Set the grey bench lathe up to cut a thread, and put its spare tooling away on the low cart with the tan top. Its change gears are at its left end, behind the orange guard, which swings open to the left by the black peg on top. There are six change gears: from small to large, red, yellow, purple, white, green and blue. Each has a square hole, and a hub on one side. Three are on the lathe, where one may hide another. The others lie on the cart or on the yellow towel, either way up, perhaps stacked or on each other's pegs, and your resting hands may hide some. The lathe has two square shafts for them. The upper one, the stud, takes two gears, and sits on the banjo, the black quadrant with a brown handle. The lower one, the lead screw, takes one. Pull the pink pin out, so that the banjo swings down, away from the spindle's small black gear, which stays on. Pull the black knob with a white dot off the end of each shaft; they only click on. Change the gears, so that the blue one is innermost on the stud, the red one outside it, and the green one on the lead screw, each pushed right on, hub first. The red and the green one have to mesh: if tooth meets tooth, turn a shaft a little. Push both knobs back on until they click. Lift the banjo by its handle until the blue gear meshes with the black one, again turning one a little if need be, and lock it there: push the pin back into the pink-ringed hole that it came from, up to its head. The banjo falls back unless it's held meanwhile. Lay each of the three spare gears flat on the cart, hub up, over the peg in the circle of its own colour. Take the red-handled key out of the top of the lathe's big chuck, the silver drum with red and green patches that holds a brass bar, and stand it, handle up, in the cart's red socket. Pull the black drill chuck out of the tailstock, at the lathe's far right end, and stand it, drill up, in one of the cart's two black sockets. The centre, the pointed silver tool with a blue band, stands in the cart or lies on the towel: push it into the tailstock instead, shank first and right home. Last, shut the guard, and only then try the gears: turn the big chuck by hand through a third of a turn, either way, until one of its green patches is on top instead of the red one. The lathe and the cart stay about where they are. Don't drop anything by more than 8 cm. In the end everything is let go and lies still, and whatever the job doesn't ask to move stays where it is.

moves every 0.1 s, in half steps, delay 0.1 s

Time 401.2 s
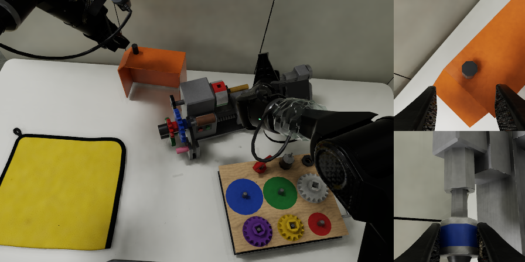C559 R549648376539553576522574437026 L457626388546582534560500420039

R512506509503514488490
R514506509503514488490
R514506509503514488490
R516506509503514488490
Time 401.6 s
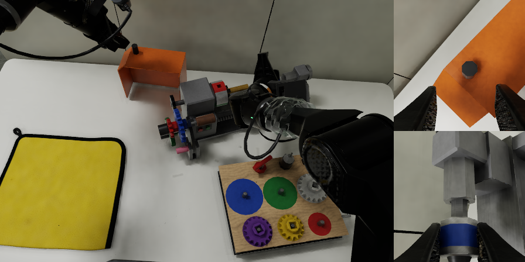C559 R551649377547549574522574437026 L457626388546582534560500420039

R519506511504512490490
R516504509502508492490
R518504509502506494490
R523504511502506494490
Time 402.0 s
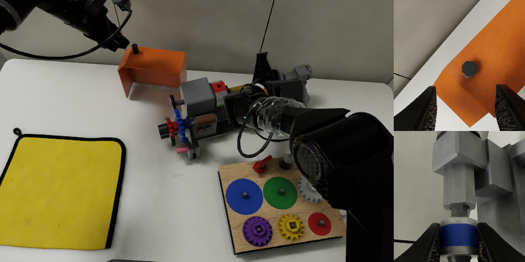C559 R552649378552546572522574437026 L457626388546582534560500420039

R523504511502506494490
R523504511502504496490
R522504509
R520502509
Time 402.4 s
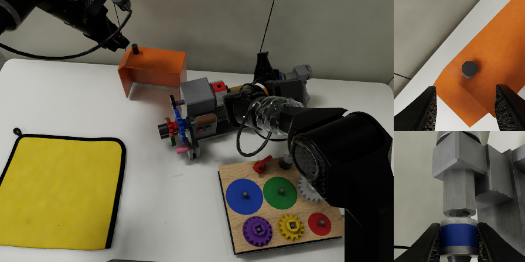C559 R553649378554545571522574437026 L457626388546582534560500420039

R518502509
R518504509
R518502509
R518502507
R518504507
R518504509
R518502509
R518502507
R518504507
R518504509
R518504507
R518502507
R518502509
R518504509
R518504507
R518502507
R518502507
R518504507
R518504509
R518504507
R518502507
R518504507
R518504509
R518502507
R522502507502504496490
R524500507502504496490
R528500507502506494490
R532498506502508494490
R538496504502508492490
R542494502502510490490
R542492502504510492490
